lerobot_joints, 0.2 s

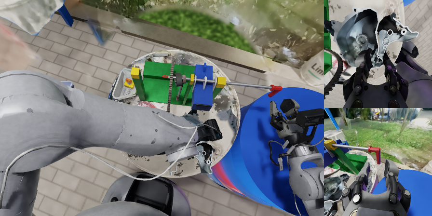R joints -28 -2 15 -110 -8 -1 -12, 520 -318 231, 90 42 -13, 42 -91 -4, 41. L joints -45 -98 44 -102 -57 11 -25, 317 -84 102, 9 -24 -97, -83 -55 6, 29. Camera 233 -4 805, 27 8 -96, 28 -96 0
{"right_j1.pos": -28.4, "right_j2.pos": -2.2, "right_j3.pos": 15.2, "right_j4.pos": -110.5, "right_j5.pos": -8.2, "right_j6.pos": -0.8, "right_j7.pos": -11.6, "right_grip.pos": 34, "left_j1.pos": -44.9, "left_j2.pos": -98.4, "left_j3.pos": 43.7, "left_j4.pos": -101.8, "left_j5.pos": -57.1, "left_j6.pos": 10.7, "left_j7.pos": -24.9, "left_grip.pos": 24}

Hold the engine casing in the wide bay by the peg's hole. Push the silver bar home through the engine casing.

{"right_j1.pos": -28.8, "right_j2.pos": -4.5, "right_j3.pos": 14.8, "right_j4.pos": -108.8, "right_j5.pos": -9.6, "right_j6.pos": 0.4, "right_j7.pos": -14.5, "right_grip.pos": 26, "left_j1.pos": -43.9, "left_j2.pos": -99.1, "left_j3.pos": 44.2, "left_j4.pos": -101.3, "left_j5.pos": -56.5, "left_j6.pos": 10.6, "left_j7.pos": -24.4, "left_grip.pos": 16}
